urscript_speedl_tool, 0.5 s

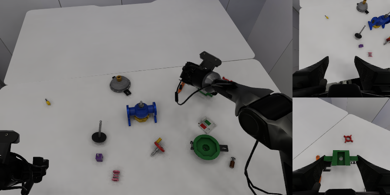R 241 608 540, 48 71 51, 73 0 -68, 84. L -295 514 177, 1 87 50, 100 0 -1, 72. Camera 688, 0 80 60, 100 0 0

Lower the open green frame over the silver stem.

speedl(in_tool([-0.020, -0.077, -0.123, 0.32, -0.01, -0.23]), a=5) # right
rq_move(144) # right
speedl(in_tool([0.000, 0.000, 0.000, 0.00, 0.00, 0.00]), a=5) # left
rq_move(69) # left
